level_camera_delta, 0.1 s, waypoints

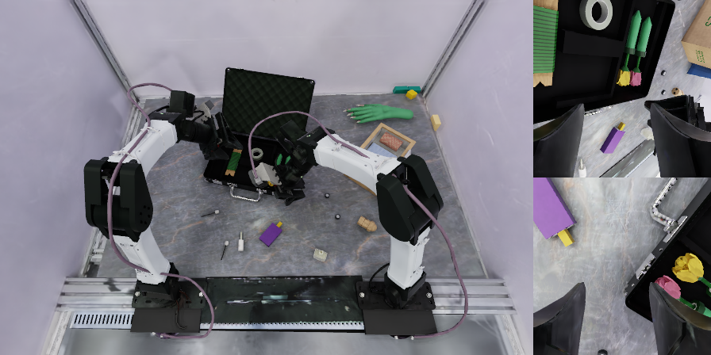R 24 777 386, -52 83 -19, -35 0 94, 58. L -128 723 512, 62 71 33, 73 -68 6, 60. Camera 859, -2 87 50, 100 3 0

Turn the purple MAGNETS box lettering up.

R480510448502462493499 L502461496505494459499
